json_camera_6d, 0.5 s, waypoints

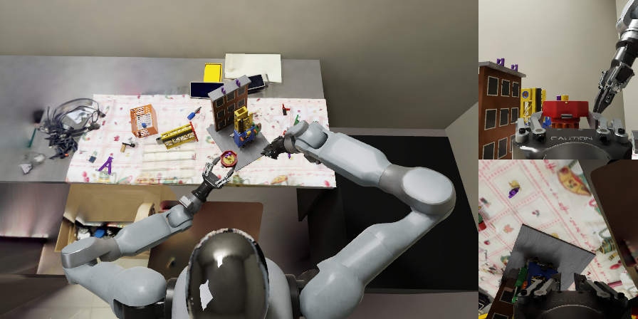R 98 -32 1194, -44 12 89, -52 77 -36, 21. L -40 2 1177, 63 -77 11, 76 59 -27, 65. Camera 1221, 0 -43 -90
{"right": {"position": [0.098, -0.032, 1.194], "rotation": [0.730, 0.625, 0.277, -0.524, 0.771, -0.361], "gripper": 0.021}, "left": {"position": [-0.040, 0.002, 1.177], "rotation": [-0.143, -0.249, -0.958, 0.760, 0.592, -0.267], "gripper": 0.065}}

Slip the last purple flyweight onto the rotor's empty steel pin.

{"right": {"position": [0.249, -0.037, 1.296], "rotation": [0.865, 0.169, 0.472, 0.048, 0.909, -0.415], "gripper": 0.022}, "left": {"position": [-0.040, 0.002, 1.177], "rotation": [-0.142, -0.250, -0.958, 0.760, 0.592, -0.267], "gripper": 0.023}}
